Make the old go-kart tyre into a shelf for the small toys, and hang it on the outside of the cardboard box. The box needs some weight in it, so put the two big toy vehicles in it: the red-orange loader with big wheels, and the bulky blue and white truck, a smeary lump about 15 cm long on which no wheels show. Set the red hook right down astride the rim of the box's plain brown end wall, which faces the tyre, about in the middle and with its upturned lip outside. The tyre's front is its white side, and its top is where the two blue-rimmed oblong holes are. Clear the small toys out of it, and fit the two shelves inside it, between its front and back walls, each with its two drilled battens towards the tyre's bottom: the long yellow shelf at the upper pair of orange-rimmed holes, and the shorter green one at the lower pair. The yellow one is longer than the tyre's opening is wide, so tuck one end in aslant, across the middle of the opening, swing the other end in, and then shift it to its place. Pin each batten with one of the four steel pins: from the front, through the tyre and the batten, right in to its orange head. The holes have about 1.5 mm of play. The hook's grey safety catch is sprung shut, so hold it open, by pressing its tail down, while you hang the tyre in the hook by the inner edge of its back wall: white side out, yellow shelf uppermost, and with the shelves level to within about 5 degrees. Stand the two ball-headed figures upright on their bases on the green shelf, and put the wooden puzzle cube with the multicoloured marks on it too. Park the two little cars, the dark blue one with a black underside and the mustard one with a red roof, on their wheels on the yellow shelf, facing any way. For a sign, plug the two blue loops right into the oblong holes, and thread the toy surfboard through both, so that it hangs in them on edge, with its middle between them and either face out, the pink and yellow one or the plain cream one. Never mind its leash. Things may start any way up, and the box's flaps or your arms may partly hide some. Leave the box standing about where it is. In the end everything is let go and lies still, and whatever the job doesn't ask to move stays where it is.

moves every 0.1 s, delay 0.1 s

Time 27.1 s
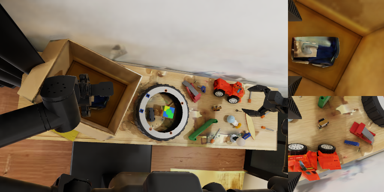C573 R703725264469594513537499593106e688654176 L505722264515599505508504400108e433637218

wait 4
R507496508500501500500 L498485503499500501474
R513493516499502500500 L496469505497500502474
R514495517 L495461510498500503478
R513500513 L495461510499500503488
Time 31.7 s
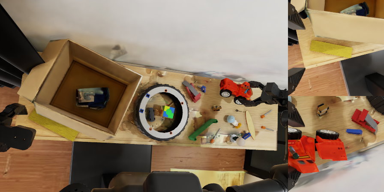C573 R706731274469594513539500592081e686650190 L452686237513599500468504405082e433620156

R500493501 L497504500e504495499
R500494502 L498503500e504493499
R499496502 L498503499
R499497502 L500502500
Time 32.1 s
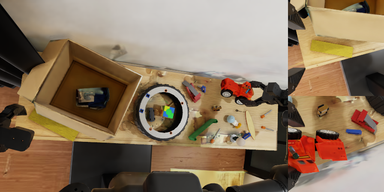C573 R706730273469594513539500592081e686650189 L451687236513599501467505406082e434619156

R499497502
R499497502
R499497502
R499497502
R499498501
R499498501
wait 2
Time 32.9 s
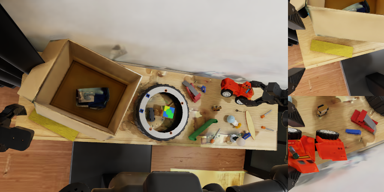C573 R706730274469594513539500592081e686650189 L451688236513599500468504405082e434619156

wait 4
R486487499499498500490 L496514500501502499500
R473475498499496500490 L492529501502504498500
R464467502502494501490 L493536502501504497500
R464467501502495501490 L494536503501503497500
R464468500501495501490 L496537505500504497500
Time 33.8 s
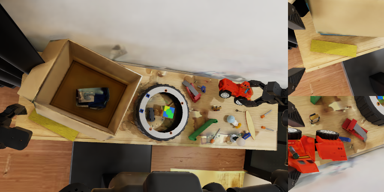C573 R696721272468594510534502594080e687650183 L448699237515599502463507408082e431623158

R463467500501495501490 L496537506500504498500e492507517
R461467500501495501490 L497537506500504498500e493506519
R460467499501495501490 L497537504499504498500
R458467499501494500490 L498538506499504498500
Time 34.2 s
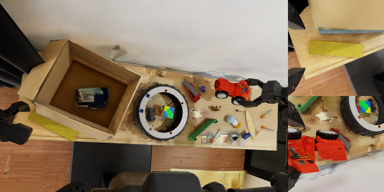C573 R682709271466594508529502596080e688650179 L447712240517599502458509410082e428626164

R456467499501494500490 L499538507499504498500
R453466498500494500490 L499537508499504498500
R450464498500494500490 L499537508499504498500
R447464498501494500490 L499522504e497506514
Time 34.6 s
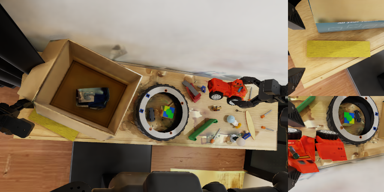C573 R662695270465594505521503598080e687647180 L446729244519598501451510413082e424633172

R445464498501494501490 L500507500e500497506
R442465499501494501490
R440466499502494500490e492483525
R438468499502494500490e490483528
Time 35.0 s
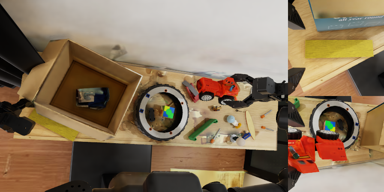C573 R639680269463593503514502599080e685639187 L446733244520598500450510414082e423635176

R435472498501494501490
R436475499501494500490
R435475499502495500490
R436479500502496501490
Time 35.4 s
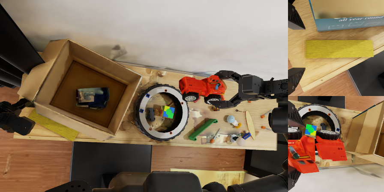C573 R613669268462592502507501600080e679630199 L446733245520598500450510414082e423635176

R438482500502496501490
R439486501502497501490
R438487501503497501490e467489538
R437489501502497501490e463492539
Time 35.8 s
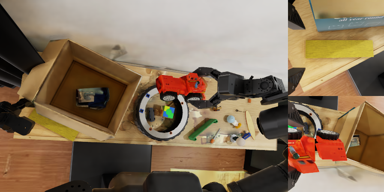C573 R588662269461592503503498600080e668621212 L446733245520598500450510414082e423635176

R435491500501497502490
R435492500501498502490
R434491500501499502490
R432493500501499502490
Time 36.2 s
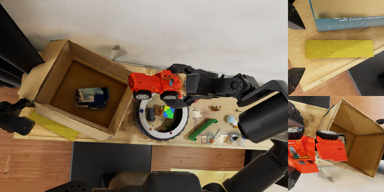C573 R562658269459591505501495600080e651617226 L446733245520598500450510414082e423635176

R431495499500500503490e446489520
R433499498499501504490e447491515
R437500500499503503490
R444513498496504503490
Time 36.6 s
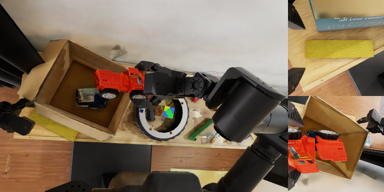C573 R535656269455589506503494600080e630615235 L446733245520598500450510414082e423635176

R448524496495505504490
R465541497496499502490
R477552495498491499490e494517508
R490557497500487496490e502511505
